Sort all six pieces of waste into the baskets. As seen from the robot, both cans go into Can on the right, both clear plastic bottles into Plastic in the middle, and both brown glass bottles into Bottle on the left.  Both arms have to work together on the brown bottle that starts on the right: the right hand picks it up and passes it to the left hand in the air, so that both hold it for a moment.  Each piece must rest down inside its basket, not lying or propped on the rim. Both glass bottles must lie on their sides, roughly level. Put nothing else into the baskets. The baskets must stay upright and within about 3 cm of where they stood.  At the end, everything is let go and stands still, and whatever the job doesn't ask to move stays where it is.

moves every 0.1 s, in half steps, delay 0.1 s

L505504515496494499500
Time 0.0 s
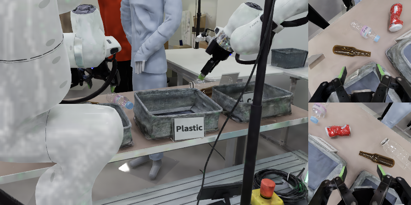C520 R554576534462583541553483583084e648479431 L451579495499584554598512483083e453478359

L509508532492486501500
L516512560480470498500
L520514574473456497500
L523512579466448494500
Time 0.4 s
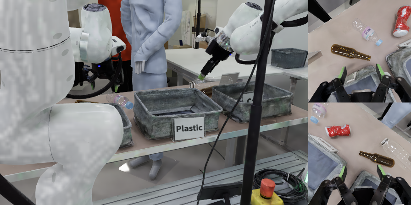C520 R554576534462583541553483583084e648479431 L454582504492591542600508502083e455479371

L523512579465444491500
L522514578465442485495
L523514582468442482495
L525514581472448480495
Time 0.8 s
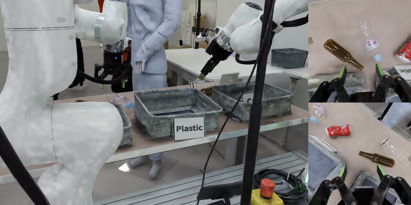C520 R554576534462583541553483583084e648479431 L459586519490598514591503542078e452484396

L529512579476454479500
L522508562484468485500
L516506549490480491500
L510500522496492496500
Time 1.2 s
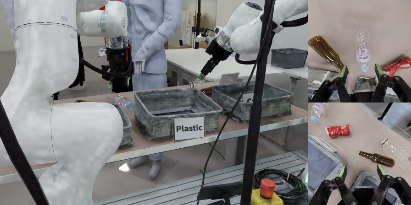C520 R554576534462583541553483583084e648479431 L463589533499600500577500564077e449494414

L503496505
L499496499
hold
hold
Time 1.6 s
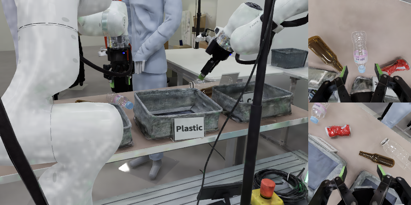C520 R554576534462583541553483583084e648479432 L464588533500600500577500564077e448496417

hold
R508502515499496499500 L500518500
R515504532496494496500 L500536500
R529508563490484491500 L502556504
R535508581485476487500 L500562506
R544508598480466480500 L499552504
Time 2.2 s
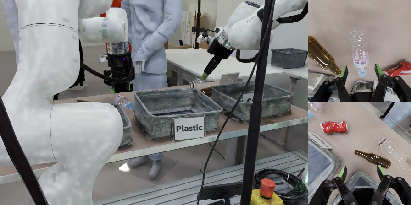C520 R560578545464587532543485589084e646479440 L464598533501600499577500564077e448497419

R546508602479460476500 L500544503
R542510601478458470500 L500530503
R543510602482456468500 L500528503
R542510601485458468500 L499522504
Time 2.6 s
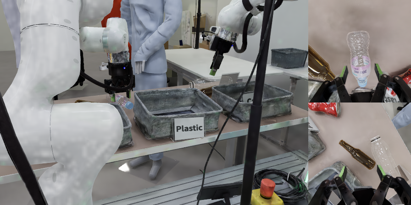C520 R570581565477597510511492599084e635481457 L464605533501600499577500564077e448499421

R549508605488458468500 L499520501
R549506599491464471500 L500512503501500501460
R544506592494470473500 L500506503501500501460
R533502569498480485500 L500502503501500501460
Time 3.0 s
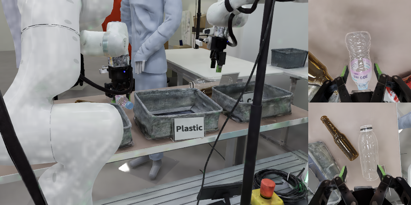C520 R579583585496600501484499599084e622488473 L464608533500600499577500564064e448500422

R526500549498488490500 L499504501501500501460
R511498521500494497500 L499504501501500501469
R503498505 L499504501500500500469
L499504501500500500470
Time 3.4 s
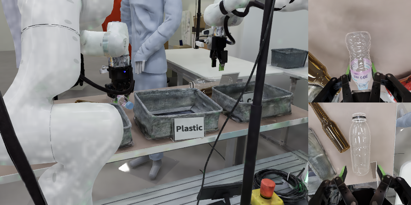C520 R582584591500600500478500598084e618493479 L464608533500600500577500564055e448500422

L499504501
L499504501
L499504501
L499504501
L499504501
R500520500 L499484501
R501540499500502500500 L499466501
R501564499 L508426494497514503490
R500572500 L519398485496528504490
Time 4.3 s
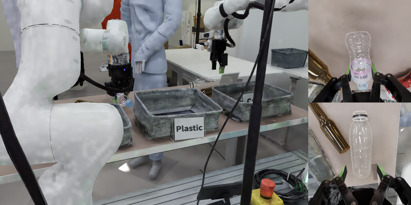C520 R583591590501600500479500598084e617494480 L464602533499600500580501561055e449498420

R499562501 L542392471492542509490
R499552504 L554406460492552512490
R497536503 L568426453492556515490
R499530501 L568434453497560516490
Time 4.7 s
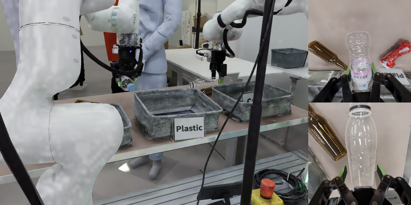C520 R583602590501600500479500598084e616496482 L475582527491600497595510528055e453493413

R499524501 L566444449498562517490
R499520501 L569452449500562516490
R497512503499502501466 L569462449501562517490
R499508501499502501466 L569468449504562517490
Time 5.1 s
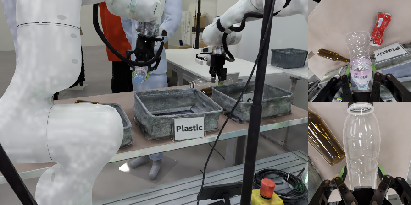C520 R583606590500600500479500598082e615497483 L490572517479598504596522482055e459488404

R500504503499502501469 L573478447507562517490
R499506501500500500475 L576484447508564515490
R499506501500500500475 L579500450509562514490
R499506501500500500475 L579512450511562512490
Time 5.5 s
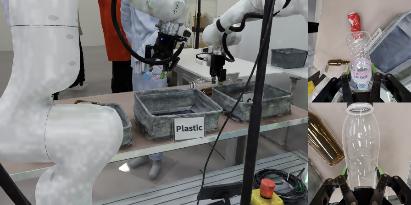C520 R583606591500600500480500598076e615497483 L506569506473594520575533443055e462483393

R500506500 L574542456512560511490
R500506500 L569560462513558509490
R500506500 L546586482512550508490
R500506500 L525594496512542505490
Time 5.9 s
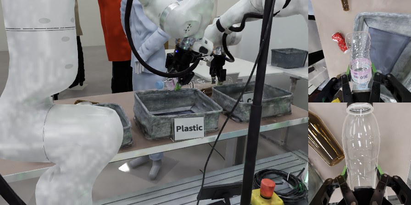C520 R583606591500600500480500598076e615497483 L521581498479590538542543420055e464481387

R500506500 L505584510509526502490
R500506500 L499572513506514500490
R500506500 L495550514
R500506500 L501542511
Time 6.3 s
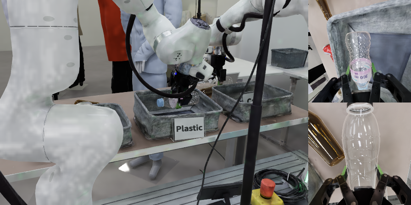C520 R583606591500600500480500598076e615497483 L521597500484588544531547417055e464483393

R500506500 L499534507
R500506500 L501526508
R500506500 L499520507
R500506500 L502516507
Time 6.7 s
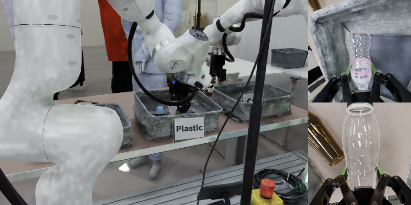C520 R583606591500600500480500598076e615497483 L521603501484588544531547417055e464485397

R500506500 L502508504
R500506500 L502500504
R500506500
R500506500
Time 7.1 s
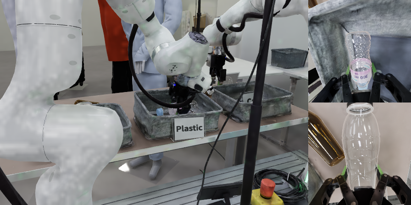C520 R583606591500600500480500598076e615497483 L521604501484588544531547417055e464486399

R500506500
R500506500
R500506500
R500506500
R500506500 L501498499499500501514
R500506500 L501496499499500501512
R500488500 L501496499500500500512
R500470500 L500498497499500499506
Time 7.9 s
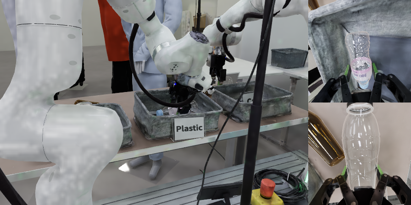C520 R583605591500600500480500598076e616496482 L521604501483588544531547417067e464485398

R492438482497500500490 L502482489
R484418464 L504466480
R466420430494498498490 L504438466499498501500
R456434408493496496490 L499426453496494502500
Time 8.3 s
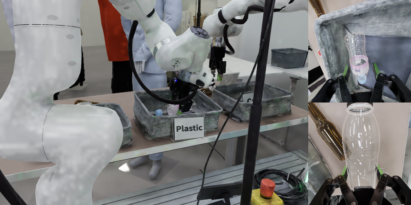C520 R579591584500600498479502598076e619492476 L522597498483588544532547417067e464483392

R450446394490496496490 L465426445489484504500
R452446394491498498490 L431434442483476507500
R454452392489496498490 L404446442478468507500
R449456391490496496490 L403450444475464504500
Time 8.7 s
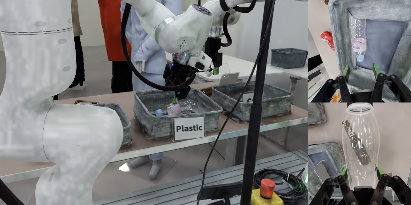C520 R568581561502600491475510596076e623485466 L510583487473591531544541420067e463479378

R449460391488496495490 L399458445469462505506
R449460391488496495490 L401460449469462505506
R451462390487496497490 L402464451468460503507
R449464391487496497490 L401466449467460501500
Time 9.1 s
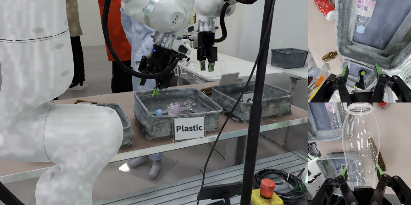C520 R557573539506598482472519594076e626482458 L489574476465594502565526429073e461478372

R448470387487496497490 L398468450467462498500
R446472389489496498490 L398470452469464496500
R446476386489496498490 L398476450471466496500
R448478387489496498490 L395478450473468495500
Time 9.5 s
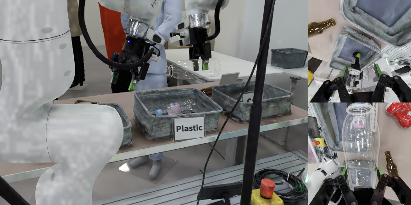C520 R546567515508596474469527591076e627481453 L467568466470591472583511446076e458478373

R448486384490496496490 L401488452477474493505
R446494386490498496490 L407494455483480493505
R454510395491498498490 L440506465488488495500
R460522409493498499490 L463516473493492496500
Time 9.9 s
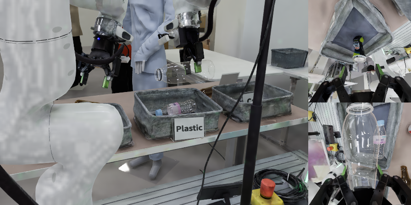C520 R535566491512594468467534588076e627481450 L447567457479587455591501459081e456478373

R477534445 L489514488
R487536467 L497508497
R497520492
R498504496
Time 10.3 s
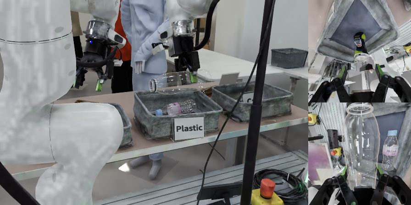C520 R532573483512594467467535588076e626481449 L446568456480586454592500460081e456478373

R497494500
R499496499
hold
hold
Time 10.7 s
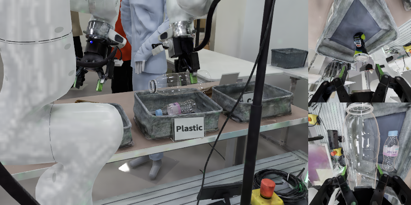C520 R532573483512594467467535588076e625481449 L446569456480587454592500460081e456478372

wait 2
R499516501 L499514492
R499534504 L498528485
R499568501 L496544478
R500586497 L494546476
R501584493 L496542480
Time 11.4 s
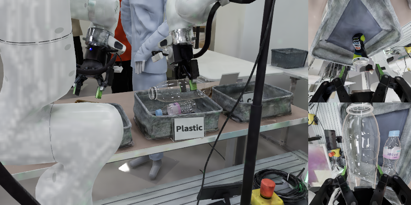C520 R532584483512593466467536587076e623481450 L445576452480586454592499460081e456478371

R499570492500500500490 L495536488
R501550493 L495526490
R500544494 L494522492
R500534497 L497516495
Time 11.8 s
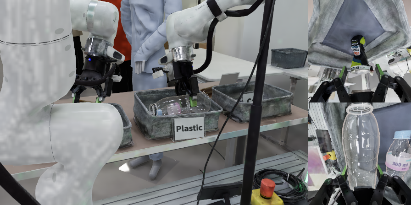C520 R533595482513593466468536587076e620482452 L445582450481586454592499460081e456478371

R498530496 L496514496
R500524497 L497508497501500501460
R500520497 L497506497501500501460
R500512497 L497502497500500500460
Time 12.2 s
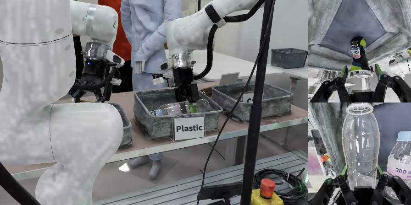C520 R533601481513593466468536587076e618483452 L444585449481587454592500460068e456478371

R499504499 L497502497500500500460
L499502499500500500460
L499502499500500500460
L499502499500500500460
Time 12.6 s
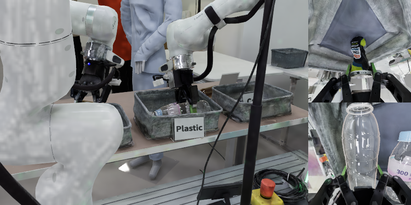C520 R533601481513593466468536587076e618483452 L444585449481587454592499460056e456478371

L499502499500500500460
hold
R500500500500500500514
R500500500500500500508
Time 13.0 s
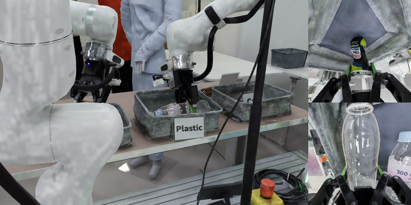C520 R533601481513593466467536587076e618483452 L444585449481587454592499460056e456478370

R500498500500500500508 L500482503
R499496501 L502462504
R496478507 L508418512501502501490
R495460514 L515388516503504500490
